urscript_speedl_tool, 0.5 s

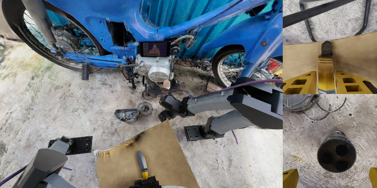R 200 714 187, -11 99 12, 84 3 55, 80. L 44 527 -122, 8 98 20, -97 12 -20, 19. Camera 810, 4 91 42, 100 -5 0

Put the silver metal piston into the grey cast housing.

speedl(in_tool([-0.001, 0.000, -0.001, -0.01, 0.00, -0.01]), a=5) # right
rq_move(31) # right
speedl(in_tool([0.000, 0.001, 0.000, 0.00, 0.00, 0.00]), a=5) # left
rq_move(255) # left
